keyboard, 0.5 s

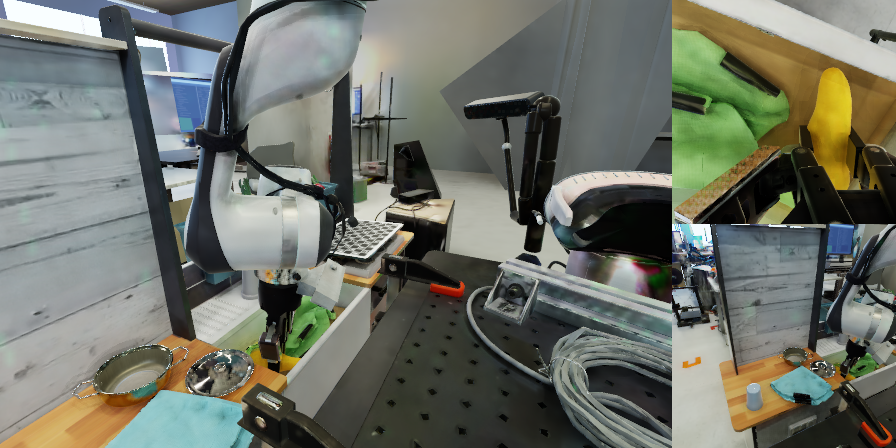R -106 417 486, -9 100 -4, -10 -5 -99, 24. Camera 373, 0 31 95, 100 0 0

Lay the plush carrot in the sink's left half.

> a1 f10 x19
